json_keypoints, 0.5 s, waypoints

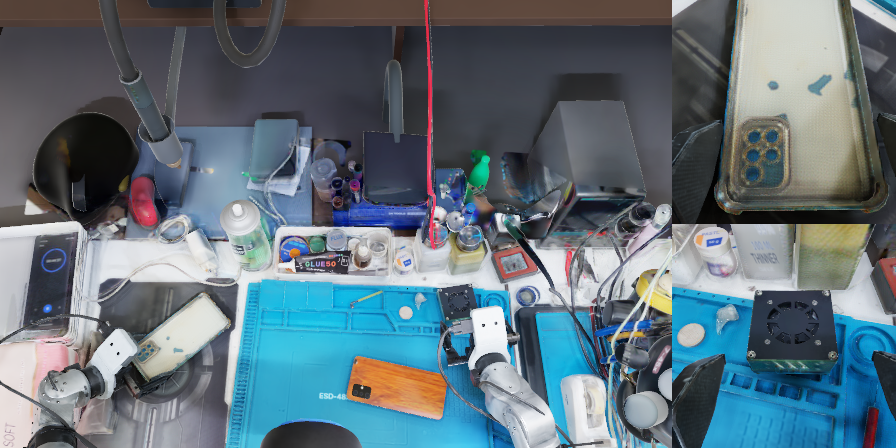R 307 -232 58, 82 16 -55, 18 -98 -1, 82. L 249 302 28, 52 -59 -62, -74 -67 1, 81. Camera -8 -34 1043, 45 3 -89, 2 -100 -2
{"right": {"points": [207.7, -250.6, 123.5, 297.1, -181.3, 58.5, 315.9, -281.8, 57.7]}, "left": {"points": [186.3, 373.2, 101.9, 211.0, 268.3, 28.6, 286.4, 336.2, 27.1]}}

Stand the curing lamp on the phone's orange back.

{"right": {"points": [207.3, -250.5, 124.0, 296.6, -181.3, 58.9, 315.3, -281.7, 58.0]}, "left": {"points": [185.9, 372.2, 86.6, 225.7, 281.0, 13.0, 270.9, 321.4, 12.2]}}
